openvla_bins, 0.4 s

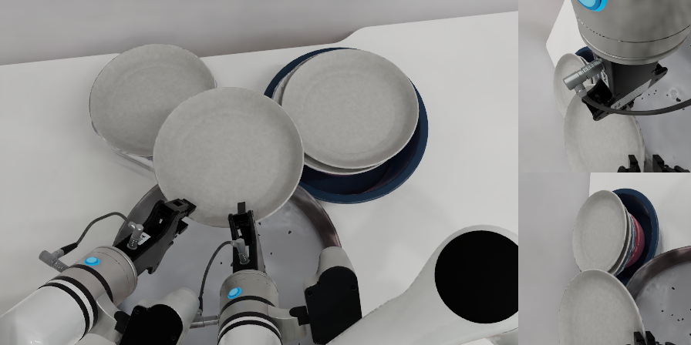R -14 59 765, -3 -44 90, 19 88 44, 4. L -91 52 752, 38 -33 87, -38 80 47, 21. Camera 939, 0 -33 -95

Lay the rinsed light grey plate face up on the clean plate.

128 128 128 129 128 127 0 130 126 134 128 128 127 80
